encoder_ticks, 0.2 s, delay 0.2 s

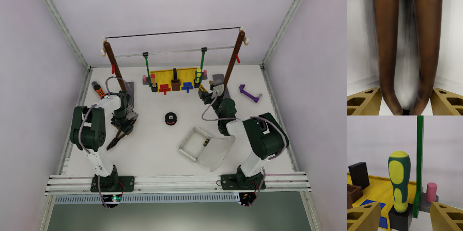R joints 19 97 33 70 -4 1, 423 -148 204, 92 39 10, 39 -92 -1, 46. L joints -8 105 65 -60 -6 27, 275 286 17, -16 12 -98, -57 -82 -1, 47. Camera -172 10 950, 50 0 -87, -1 -100 -1
2267,3147,2420,2846,2008,2058,46,1962,3248,2789,1369,1984,2353,47

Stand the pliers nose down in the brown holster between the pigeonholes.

2172,3168,2487,2740,1686,2054,46,1951,3200,2843,1289,1996,2338,3
